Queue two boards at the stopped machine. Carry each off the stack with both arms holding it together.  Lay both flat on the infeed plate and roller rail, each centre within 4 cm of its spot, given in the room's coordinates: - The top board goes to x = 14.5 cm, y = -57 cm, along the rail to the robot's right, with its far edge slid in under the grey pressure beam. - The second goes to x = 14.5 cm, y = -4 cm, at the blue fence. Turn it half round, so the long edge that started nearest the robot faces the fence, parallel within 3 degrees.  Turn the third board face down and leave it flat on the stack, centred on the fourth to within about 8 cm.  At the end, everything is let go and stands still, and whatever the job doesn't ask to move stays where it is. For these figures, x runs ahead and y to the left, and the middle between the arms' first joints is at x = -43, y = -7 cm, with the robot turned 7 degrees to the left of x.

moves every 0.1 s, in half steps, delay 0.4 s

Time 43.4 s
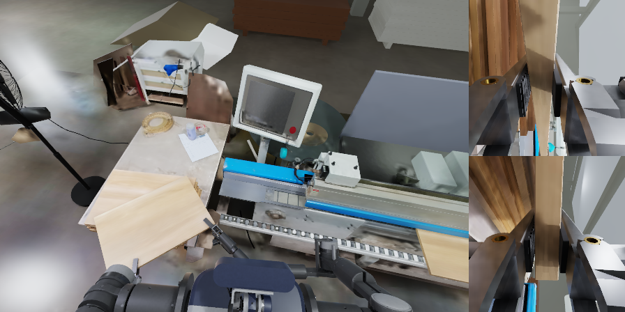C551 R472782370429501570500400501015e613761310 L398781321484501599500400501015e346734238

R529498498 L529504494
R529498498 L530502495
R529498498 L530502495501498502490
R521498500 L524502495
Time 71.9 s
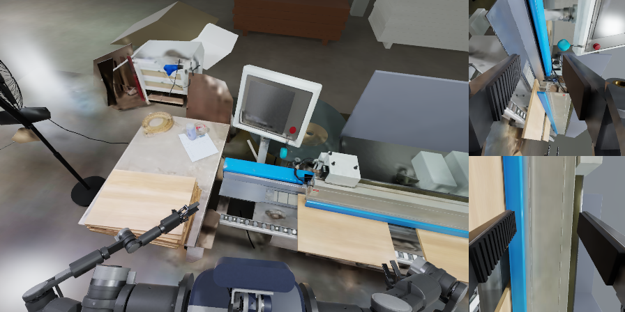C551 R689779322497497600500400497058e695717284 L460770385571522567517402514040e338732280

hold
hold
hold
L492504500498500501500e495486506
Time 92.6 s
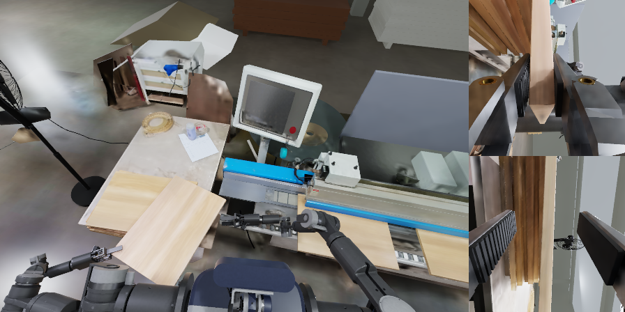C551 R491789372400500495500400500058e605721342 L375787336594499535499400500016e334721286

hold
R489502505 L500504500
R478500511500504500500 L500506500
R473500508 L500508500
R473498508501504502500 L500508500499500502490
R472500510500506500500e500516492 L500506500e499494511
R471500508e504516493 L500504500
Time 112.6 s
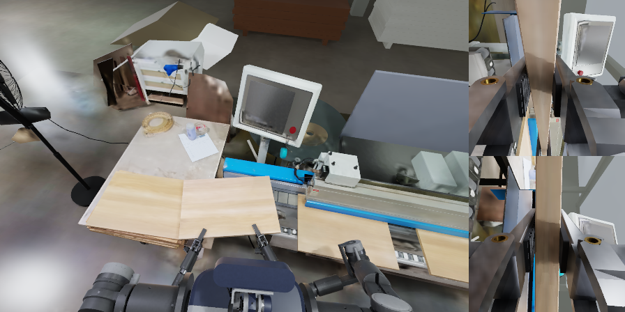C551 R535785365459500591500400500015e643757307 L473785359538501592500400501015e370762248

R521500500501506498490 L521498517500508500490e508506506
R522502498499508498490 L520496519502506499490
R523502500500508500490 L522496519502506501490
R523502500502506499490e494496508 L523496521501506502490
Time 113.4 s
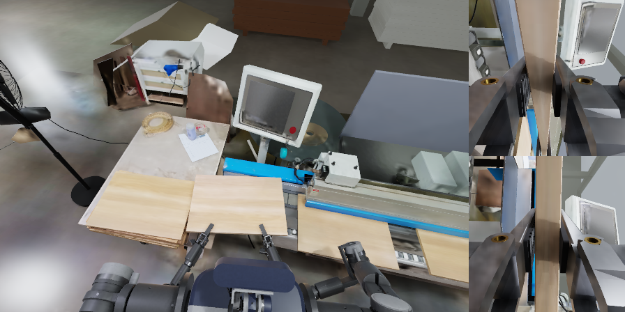C551 R545785364469501595500400501015e644757306 L482785365548501588500400501015e371765254

R519502501499508498490 L521498515500506500490
R521502500499506498490e495496510 L522496519502506499490
R523502500499506498490e494492514 L522496519500508500490
R517500501501506498490 L520496517501506502490
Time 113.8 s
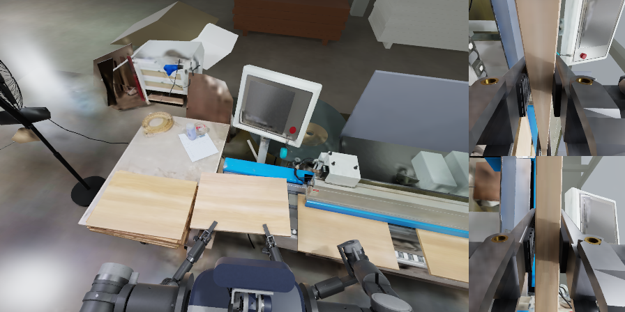C551 R549785365473500596500400500015e643756307 L487785368552500585500400501015e372766259

R515510500 L517506514502504499490e507506519
R513522500499504498490 L514518513502504499490
R515526500 L514522513501504502490
R510520499499504498490e488502503 L511516509
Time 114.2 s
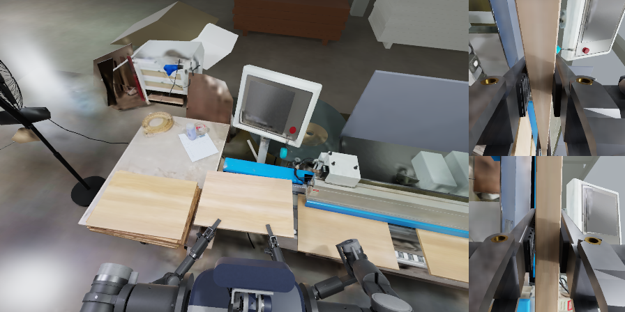C551 R553785365479501598500400501016e643756307 L492785372557501582500400501015e373767265

R506522500e485502506 L508516506
R500526500 L506524505502502499490
R504530499 L505526503
R504532499 L504526505
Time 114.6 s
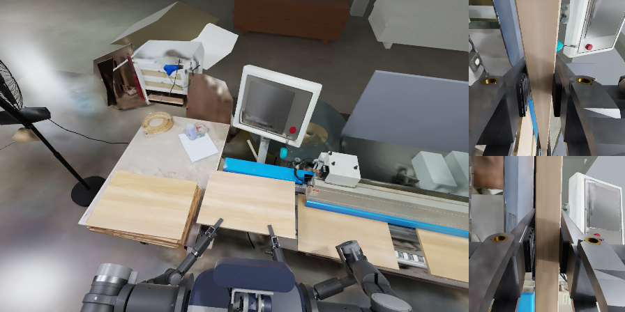C551 R556788365481501598499400501016e642757306 L494789373559501581500400501015e374768268

R504532501 L504528505
R504532499502502499490 L503526503
R504530499e483508499 L503526503501502502490
R504526499e486504502 L503522503
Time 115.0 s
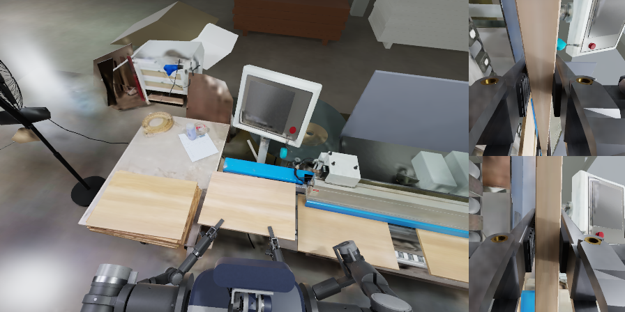C551 R556793365482501598499400501016e640758306 L495794374559500581499400501015e375768272

R500522500 L503520503
R502524499 L502522501
R502526499 L502524501
R502524499 L501520502
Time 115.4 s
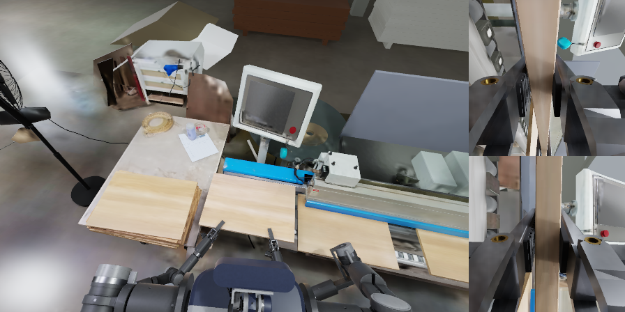C551 R557800365483500599500400500016e638760305 L496800375560501580500400501015e376769274

R502520499 L500518500
R501518498 L502516499
R502518499 L502516501
R502516499 L501512502
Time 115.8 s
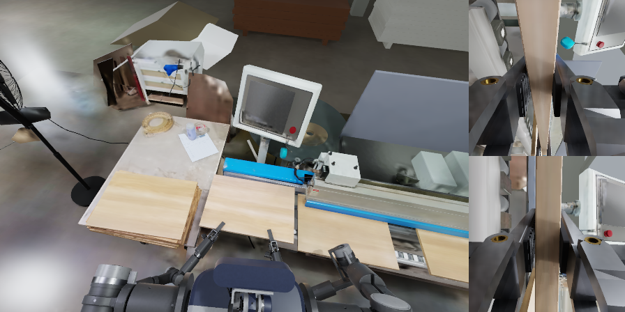C551 R557804365483500599500400500016e636761304 L496805375560501580500400501015e378770276

R502514499 L501512502
R502512499 L501510502
R502512499 L500510500
R502510499 L500508500
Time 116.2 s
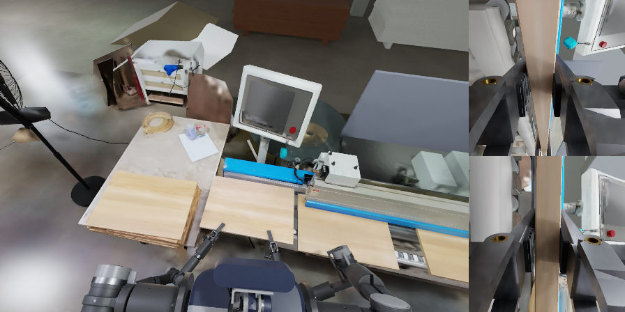C551 R557808365483500599500400500016e635762303 L496808375560501580500400501015e379770277

R502508499 L501504502
R502508499 L500504500
R502508499 L500506500
R502508499 L502506501
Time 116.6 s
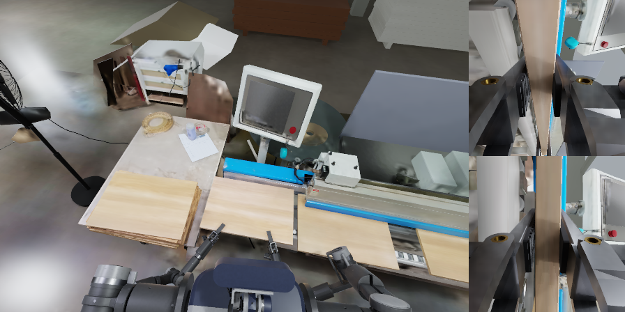C551 R557810365483500599500400500016e635763302 L496810375560501580500400501015e380770278

R502508499 L502504501
R501506498 L500504500
R502506499 L500504500
R502506499 L500504500
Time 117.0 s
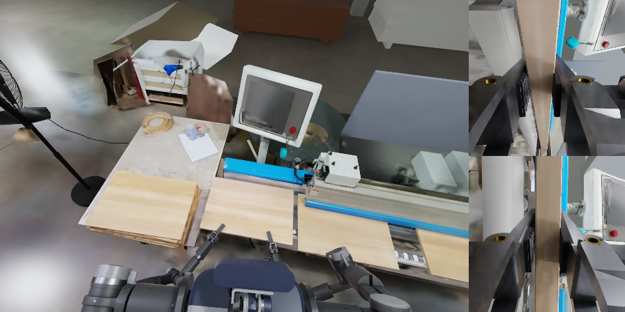C551 R557811365483500599500400500016e634764301 L496812375560501580500400501015e380771278

R502506499 L501504502
R502506499 L501504502
R502506499 L500504500
R502506499 L500504500
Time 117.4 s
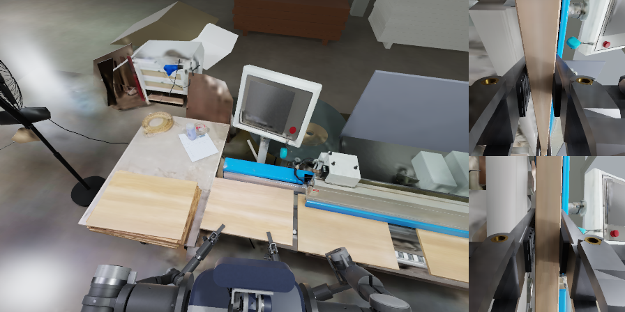C551 R558812365483500599500400500016e634764301 L496813375560501580500400501015e381771278

R502508499 L501504502
R502508499 L501504502
R501506498 L500504500
R501506498 L500504500
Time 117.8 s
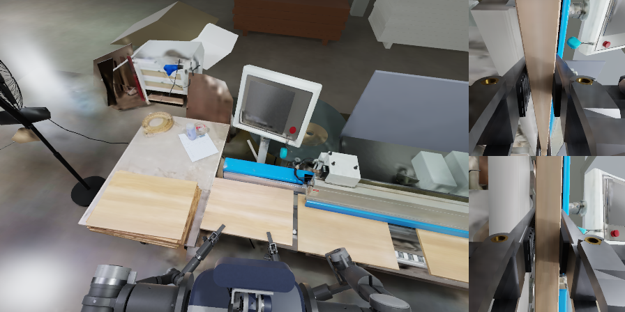C551 R558813365483500599500400500016e633764301 L496813375560500580500400500015e381771279

R501506498
hold
hold
hold
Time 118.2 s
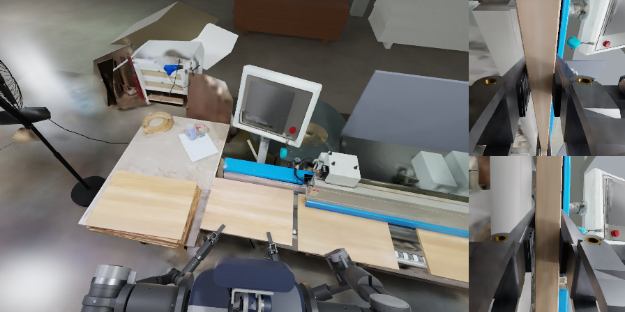C551 R558814365483500599500400500015e633764300 L496814375560500580500400500015e382771279

R500502500499502498527 L500500500500502500527
R500502500499502498526 L500500500500500500527
R500500500499500498523 L498500501500500500524
R502502499499500498506 L500500500500500500507
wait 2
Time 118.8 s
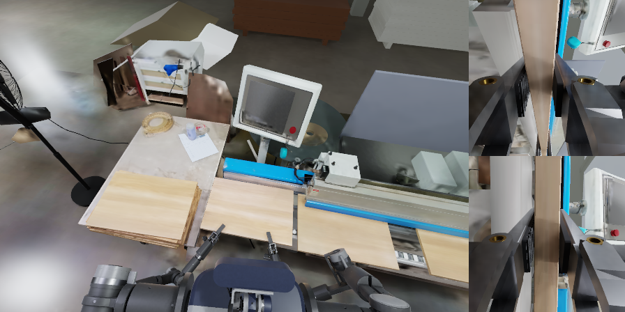C551 R557813365484499599500400499026e633765300 L496814376560500580500400500025e382771279

hold
R505502488 L495502489
R510500478 L493500481
R511500472 L491500478
R511502472 L491502476
R511504472 L491502478
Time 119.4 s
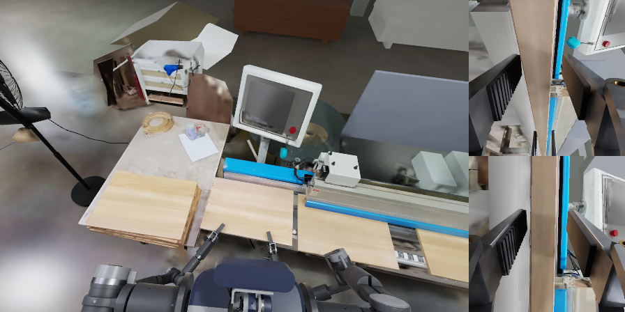C551 R557813365484499599500400499039e633765300 L496813376560499580499400499039e381771279

R511504472 L491500478
R507504481 L494502485
R507502481 L494502485
R509500474 L492500479
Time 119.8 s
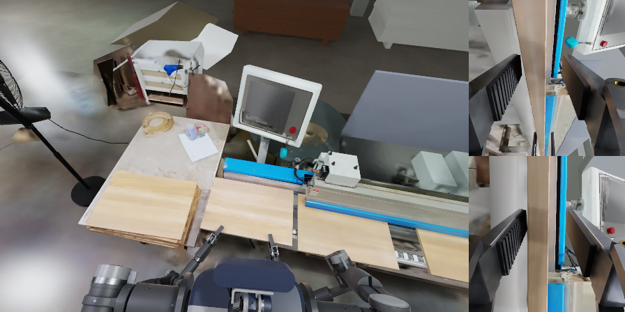C551 R559812360484498599500400498039e634765298 L494813371560499580499400499039e380771277

R510502470 L491500476
R511504472 L491502476
R511504472 L491502478
R511504472 L489502478
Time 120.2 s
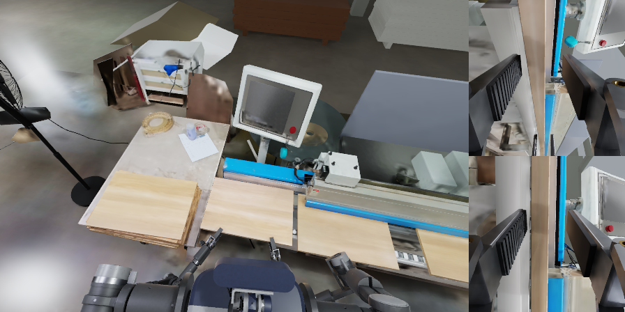C551 R561812356484498599500400498039e635766297 L493813369560499580499400499039e378770275

R507502481 L494502485
R524462489 L484456496
R541422490 L472406504
R550406492 L462388507
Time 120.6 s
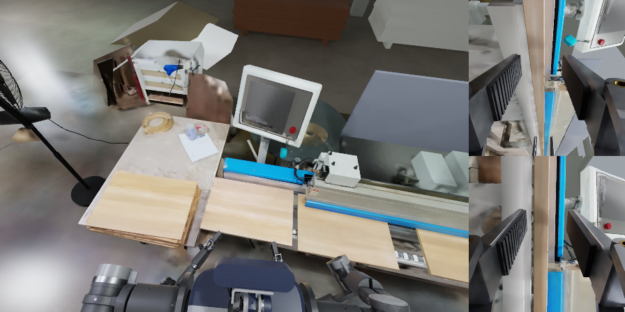C551 R563812351484498599500400498039e637767294 L491813364560499580499400499039e376769272

R550406494 L464390504
R550406494 L464388504
R550406492e502440587 L464388506e449458482
R530446495e479458577 L478436502e469474492
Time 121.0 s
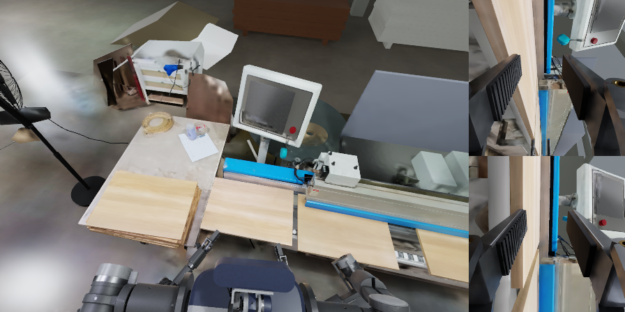C551 R568802347484499599499400499039e643763296 L488800363560499580500400499039e369765268

R491476505502494501500 L493482498
R496498501
hold
hold
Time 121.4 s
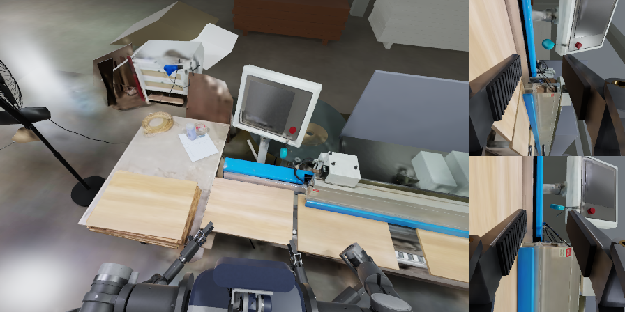C551 R579784345486499599499400499039e651754305 L481779364560499580500400499039e359758264

hold
L493496504502502501500e489492512
L479484514507510504500e463468536
L456468527513516509500e432436559
L427456542517518516500e411400574
L406450548517520522500e404368572
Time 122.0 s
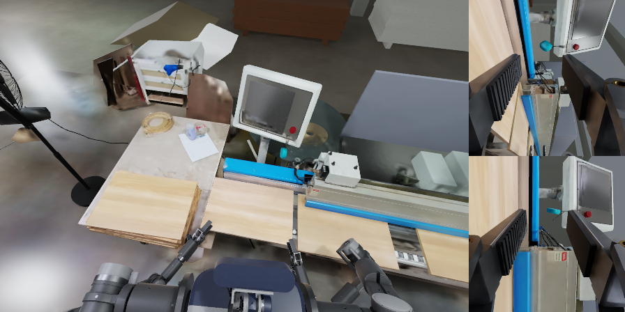C551 R578783345484499599500400499039e648752309 L480777364560499580499400499039e356755265

L388446553514518527500e407346554
L378444554513512530500e423342531
L381444549510504528500e442354508
L397452540506500521500e460382493
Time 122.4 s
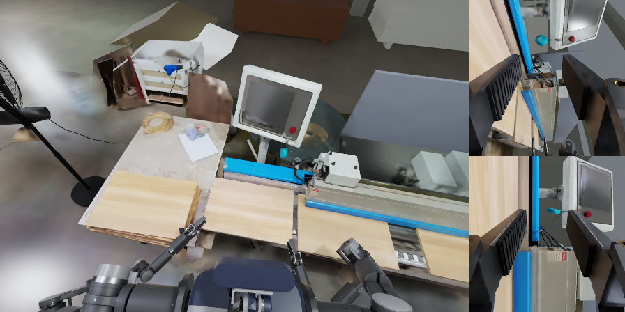C551 R578783345484499599500400499039e648752309 L470771369569497572505400491039e345741275

L433466526504500513500e478426490
L470484513504500507500e492470494
L495496504
L500500500
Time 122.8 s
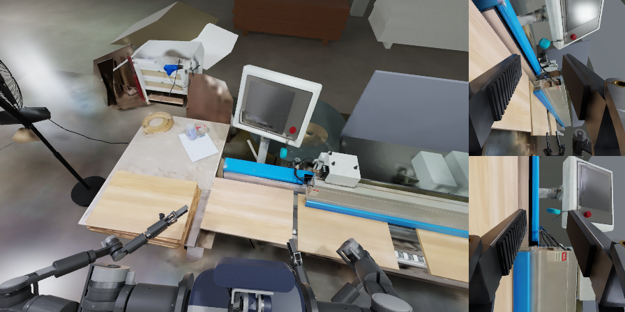C551 R578783345484499599500400499039e648752309 L448761379574505567521403484039e330714281

hold
hold
hold
L488508503496498501500e499496498
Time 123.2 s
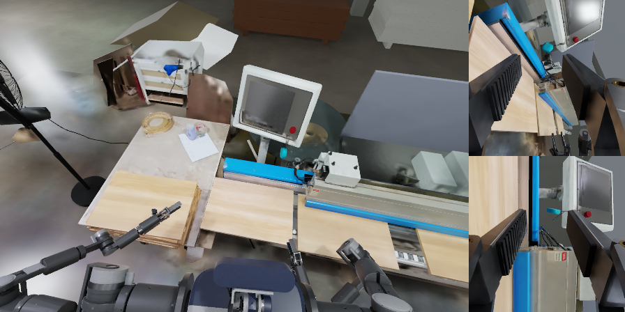C551 R578783345484499599500400499039e648752309 L442758381574508567525405483039e328705280

L460528512488494501500e496484495
L421550523479488500500e493470492
L380568531471482502500e492458488
L351572533470476503500e491450482
L331566528470472503500e492448479
L327558521469470501500e493448477
L338542516475472501500e496454478
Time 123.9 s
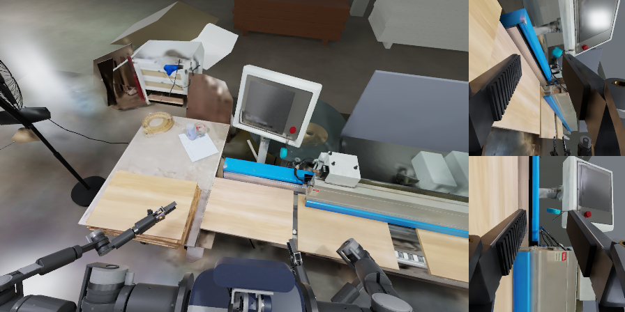C551 R578783345484499599500400499039e648752309 L428767384569517570524403500039e327700278

L369528509484478501500e497464482
L420512504490486501500e499478488
L467504501496494501500e500490494
L492500500
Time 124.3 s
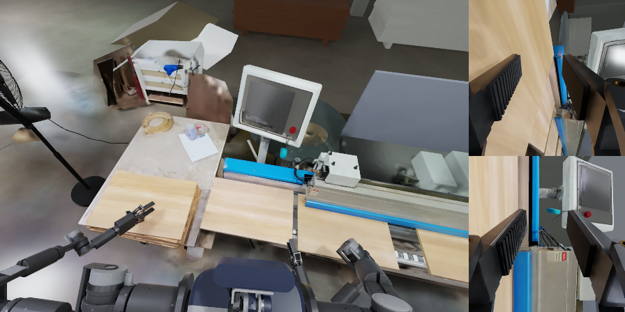C551 R578783345484499599500400499039e648752309 L399779389556532576521405524039e326692275

hold
hold
hold
L500508500
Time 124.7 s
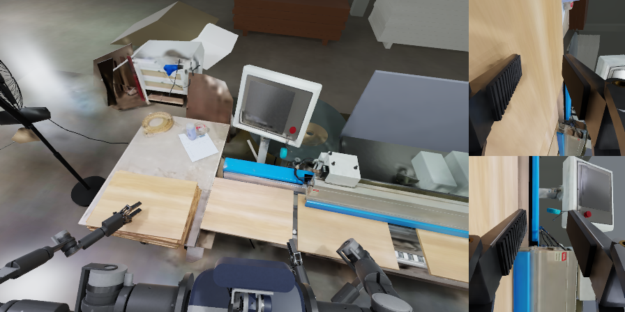C551 R578783345484499599500400499039e648752309 L384782390549537579520407532039e325688273

L500516500
L500518500
L502516499
L499514496
L498512494
L497512490
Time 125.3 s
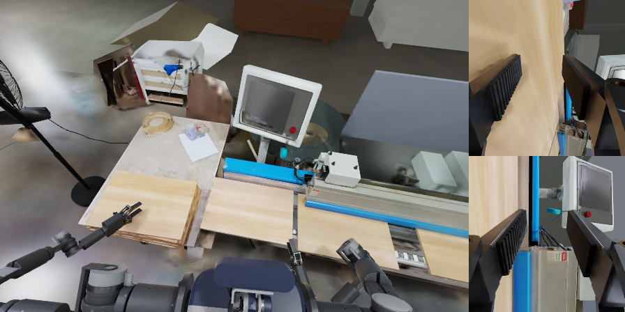C551 R578783345484499599500400499039e648752309 L384783390549537579520407531039e326689273

L497510488
L496510487
L496508485
L493508481
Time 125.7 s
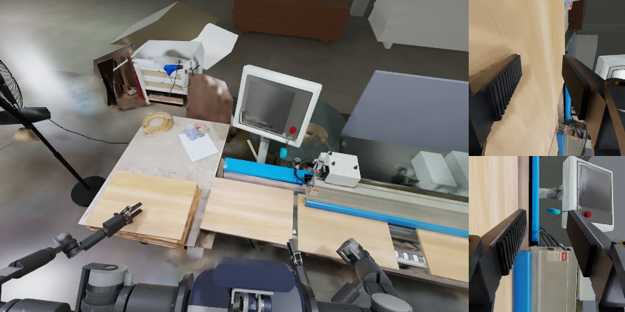C551 R578783345484499599500400499039e648752309 L384784390549535579519406530039e326690274

L491508478
L491508476
L490508474
L490508474
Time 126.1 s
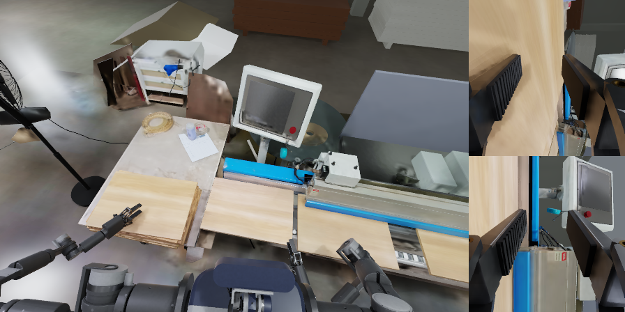C551 R578783345484499599500400499039e648752309 L384784388550535580519406529039e326690274

L493510475
L491510476
L491508476
L491508476
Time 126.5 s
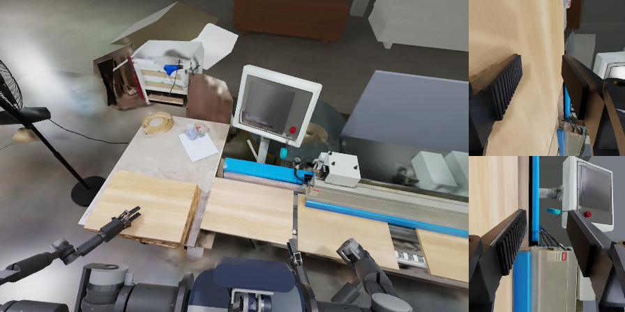C551 R578783345484499599500400499039e648752309 L383784384550534580519406529038e326688273

L490508474
L490508474
L491510476
L491510476
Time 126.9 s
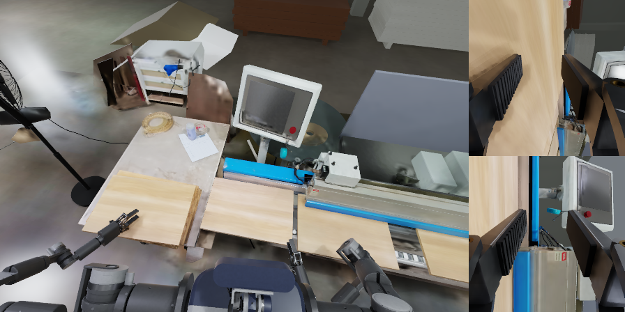C551 R578783345484499599500400499039e648752309 L381784380550534580518406529038e325685272

L491506476
L490506474
L490508474
L491508476
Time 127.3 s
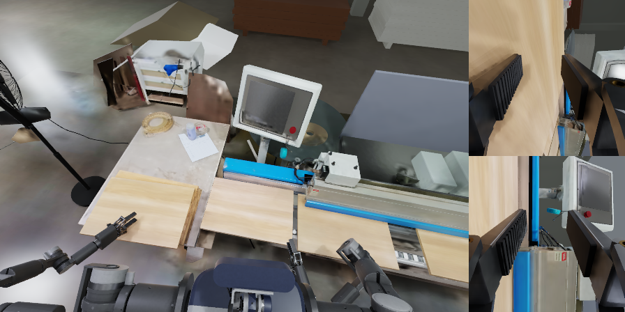C551 R578783345484499599500400499039e648752309 L380784376550534580518406529038e326684271

L490508474
L491506476
L491508476
L493480481
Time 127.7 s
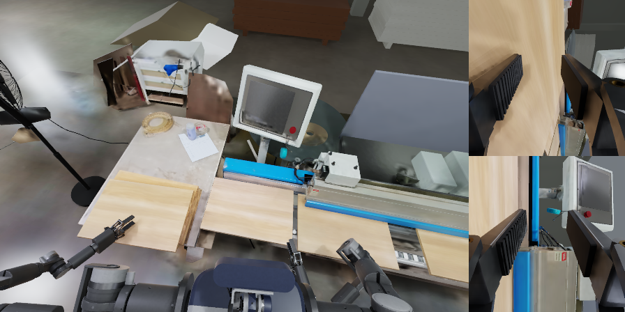C551 R578783345484499599500400499039e648752309 L378784372550534580518406529037e326682271

L494450487
L487436468498500501522
L481428449500500500521
L484462465501500502514e512444499
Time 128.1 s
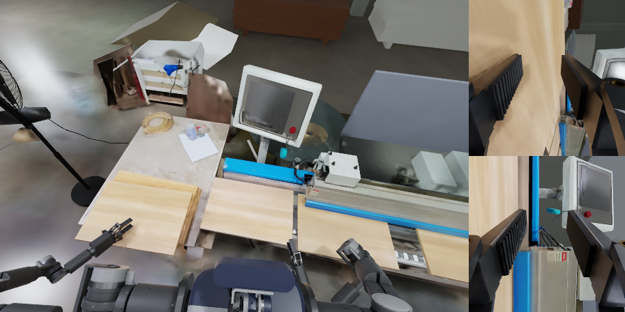C551 R578783345484499599500400499039e648752309 L377784367549536579519407530037e326677269

L490492488e505478509
L500504494
hold
hold
